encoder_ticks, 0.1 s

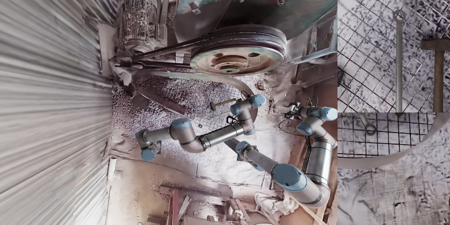R joints 52 -89 118 -119 -90 67, 435 -626 634, 0 0 -100, 97 -26 0, 54. L joints 25 -35 41 -93 -104 5, 420 -267 612, -23 -8 -97, 90 35 -24, 48. Camera 452 265 1723, -9 4 -99, 7 -100 -5
2636,1036,3392,693,1029,2812,54,2338,1648,2512,985,868,2107,48

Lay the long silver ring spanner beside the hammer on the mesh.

2636,1036,3392,693,1029,2812,55,2339,1647,2502,993,869,2109,48
